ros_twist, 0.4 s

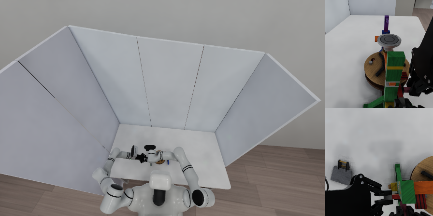R 302 102 97, 15 14 -98, 5 -99 -14, 13. L 328 137 88, 6 -76 -65, -100 -8 0, 10. Camera -51 -41 1334, 63 2 -77, 2 -100 -2

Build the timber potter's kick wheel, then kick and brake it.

right_twist: {linear: {x: 0.003, y: 0.000, z: 0.002}, angular: {x: 0.00, y: 0.00, z: 0.00}}
right_gripper: {position: 0.026}
left_twist: {linear: {x: -0.002, y: -0.001, z: 0.001}, angular: {x: -0.01, y: 0.00, z: 0.00}}
left_gripper: {position: 0.024}
